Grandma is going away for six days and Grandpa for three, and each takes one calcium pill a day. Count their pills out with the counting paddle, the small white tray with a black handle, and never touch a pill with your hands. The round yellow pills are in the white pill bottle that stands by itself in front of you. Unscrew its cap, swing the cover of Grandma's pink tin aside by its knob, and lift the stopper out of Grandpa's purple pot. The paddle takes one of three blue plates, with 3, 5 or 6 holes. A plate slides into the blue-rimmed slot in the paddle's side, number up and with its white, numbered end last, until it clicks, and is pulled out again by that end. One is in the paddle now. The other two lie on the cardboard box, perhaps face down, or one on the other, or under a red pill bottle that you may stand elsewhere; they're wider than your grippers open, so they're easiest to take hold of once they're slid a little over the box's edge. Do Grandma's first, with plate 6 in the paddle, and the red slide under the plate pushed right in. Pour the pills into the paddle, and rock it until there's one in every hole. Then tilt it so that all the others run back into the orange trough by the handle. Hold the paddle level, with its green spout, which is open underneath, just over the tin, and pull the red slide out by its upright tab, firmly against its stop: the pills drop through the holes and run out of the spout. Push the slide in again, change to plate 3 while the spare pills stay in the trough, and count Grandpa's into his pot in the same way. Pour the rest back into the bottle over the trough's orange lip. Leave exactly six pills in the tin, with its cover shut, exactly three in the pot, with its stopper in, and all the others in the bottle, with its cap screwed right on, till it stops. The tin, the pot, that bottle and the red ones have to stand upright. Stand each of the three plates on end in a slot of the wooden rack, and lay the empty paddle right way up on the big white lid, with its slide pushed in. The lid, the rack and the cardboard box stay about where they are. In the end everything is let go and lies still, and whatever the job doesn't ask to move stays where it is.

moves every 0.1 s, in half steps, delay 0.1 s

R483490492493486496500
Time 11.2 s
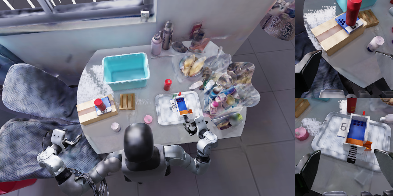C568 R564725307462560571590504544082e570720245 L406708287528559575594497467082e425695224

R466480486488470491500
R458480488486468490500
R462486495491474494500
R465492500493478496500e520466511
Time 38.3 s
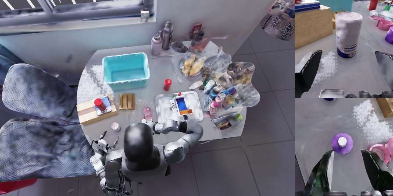C568 R497749301439577517527500596042e566710290 L446755292542521588590500457082e456729218

R499502485
R499502487
R498502491
R499504494
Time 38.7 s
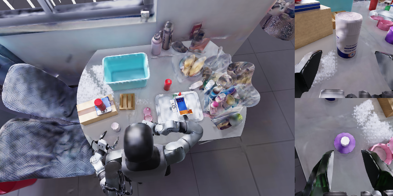C568 R497749300439577518528500596042e566711290 L446755292542521588590500457082e456729218

R499504494
R499504494
R499502496
R499502496
R499504494
R499502496
R499502496
R499502496
R499502496
R499502496
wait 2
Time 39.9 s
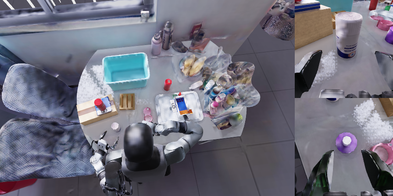C568 R497749299439577517528501596042e566711289 L446755292542521588590500457082e456729218

hold
R496506501 L504506509
R491512504 L510510519
R488516505 L512516528
R490520506 L512520528
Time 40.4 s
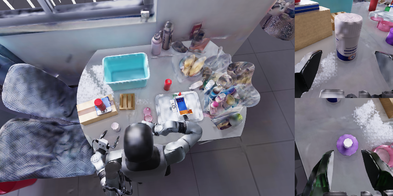C568 R495750299438576517528502596042e565712290 L447755294542520588590500457082e456730219

R491520504 L510520525
R492518506 L511518521
R493516504 L510516519
R495514505 L510512519
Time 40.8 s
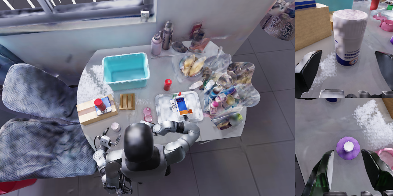C568 R493752300438576516528502596042e563715290 L449758298542520588590500457082e456732222

R493514504 L510510519
R495512505 L510508517
R495510503 L508508516
R495510503 L507506514
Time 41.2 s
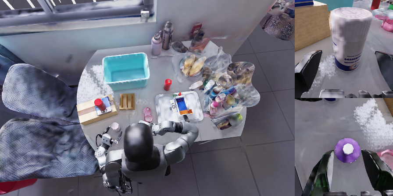C568 R492754301438577517529502596042e561716291 L451759301542521588590500457082e456734224

R494508501 L507506514
R495508503 L507506512
R495506503 L507506512
R495506503 L505506512
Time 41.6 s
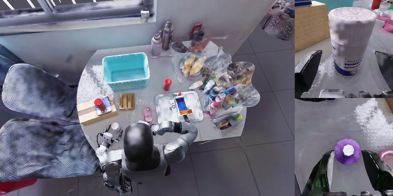C568 R491756301439577517529502596042e560717291 L452759303542521588590500457082e456735225

R496506501 L505504512
R496504501 L506504510
R496504501 L506504510
R496504501 L506504510
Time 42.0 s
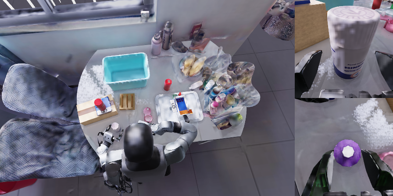C568 R491756301439577517529502596042e560717291 L452760305542521588590500457082e456735226

R495506503 L505504512
R496506501 L506504510
R496506501 L505504512
R496504501 L508504510
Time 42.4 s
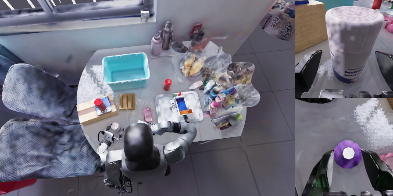C568 R490757301439577517529502596042e559718291 L453760306542521588590500457082e456736227

R496504501 L507504512
R496504501502500500460 L504504507498502500460
R498502501502500500460 L503502505500502500460
R498500500502500500473 L501502502500500500460
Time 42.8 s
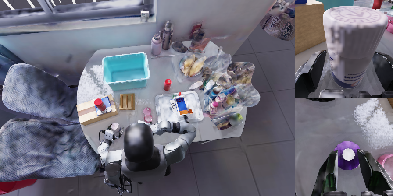C568 R490758301439577517529501596023e559718291 L453760307542521588590500457058e456737228

R500502500500500500484 L501502502500500500460
R499502498500500500485 L501500502500500500460
R499502498500500500485 L501500502500502500460
L501500502500502500460
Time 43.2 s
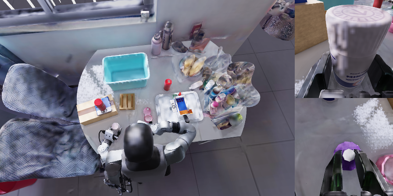C568 R489758301438577517529501596017e559718291 L453761307542521588590500457046e456737228

hold
hold
hold
hold
hold
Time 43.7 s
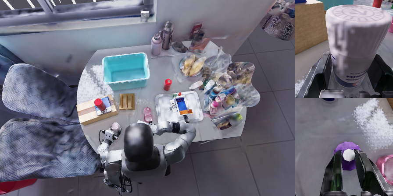C568 R489758301438577518529501596017e558719291 L454761307542521588590500457046e456737228

hold
R500484498
R502468500
R496458517
R491458537
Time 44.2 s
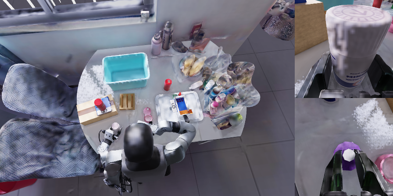C568 R489755301439577517529501596017e558718292 L454761307542521588590500457046e456737228

R491476545
R490488541
R491494539
R492494543
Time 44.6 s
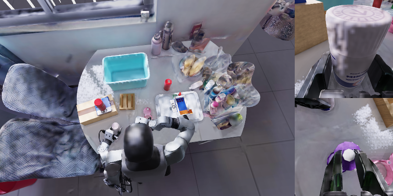C568 R488752307439578516528502596017e556715296 L454761307542521588590500457046e456737228

R492494543
R491494535
R491494535
R491494537
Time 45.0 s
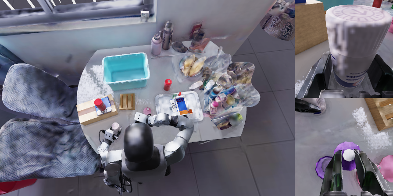C568 R487752312439578516529502596017e555713297 L454761307542521588590500457046e456737228

R490494543
R490494543
R490494543
R491494535
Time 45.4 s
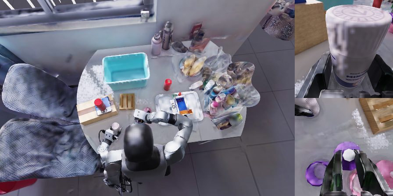C568 R486753317439578516529502596017e553712299 L454761307542521588590500457046e456737228

R493500529
R494506525
R494508525
R492508525
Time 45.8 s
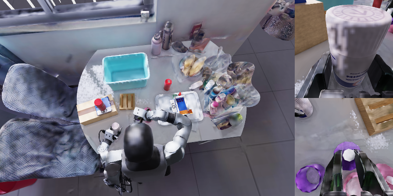C568 R485755321439578516529503596017e552712300 L454761307542521588590500457046e456737228

R492508523
R495504521
R496504517
R497504514
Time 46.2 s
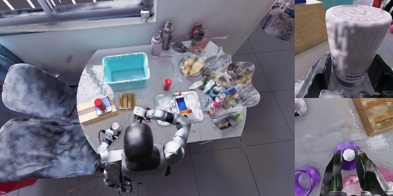C568 R485758323439578516529502596017e551713300 L454761307542521588590500457046e456737228

R496504509
R496502509
R496502509
R495500511
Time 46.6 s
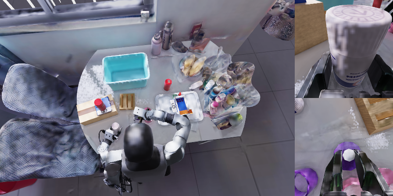C568 R485761323439578517529502596017e551714299 L454761307542521588590500457046e456737228

R497500512
R496498509
R498500510
R496498509
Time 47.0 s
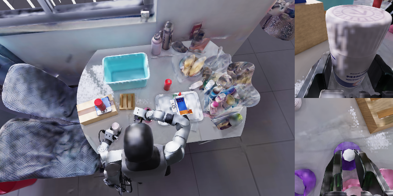C568 R485762323439578517529502596017e551715299 L454761307542521588590500457046e456737228

R498496510
R496496509
R496498509
R496500509
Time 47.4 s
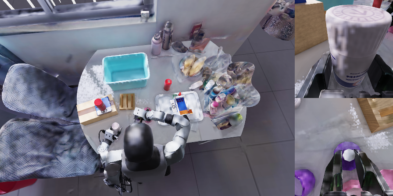C568 R485764323439578517529502596017e550715299 L454761307542521588590500457046e456737228

R496500509
R498500510
R500502508
R501500506500500500519e499508496
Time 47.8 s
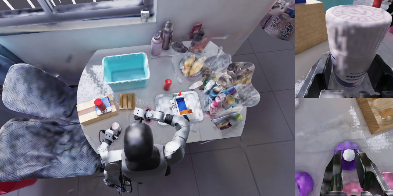C568 R484764324438577517529502596017e550716298 L454761307542521588590500457046e456737228

R503500505500500500519
R504498507500502500515
R507498512
R507498512503504497500
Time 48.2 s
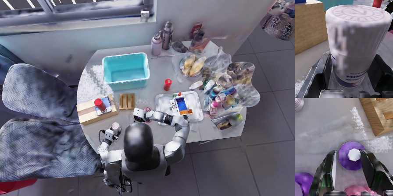C568 R483764322437576515527503596034e550717298 L454761307542521588590500457046e456737228

R507500512
R508500510
R507498512
R507498512
R508500510
R508498510
R508498510
R507498512
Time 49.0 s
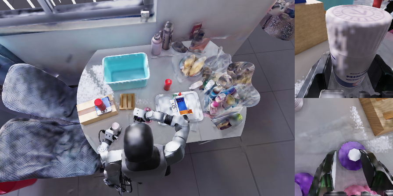C568 R483764323437576515527503596034e550717298 L454761307542521588590500457046e455737228

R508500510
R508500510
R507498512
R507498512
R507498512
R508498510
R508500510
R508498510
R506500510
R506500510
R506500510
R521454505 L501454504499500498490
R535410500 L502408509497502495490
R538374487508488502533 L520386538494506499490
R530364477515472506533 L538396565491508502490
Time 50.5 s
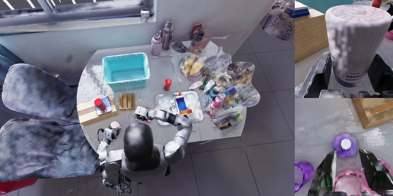C568 R489757324441578518529500596040e554713298 L454753309544523587590498456046e453735227

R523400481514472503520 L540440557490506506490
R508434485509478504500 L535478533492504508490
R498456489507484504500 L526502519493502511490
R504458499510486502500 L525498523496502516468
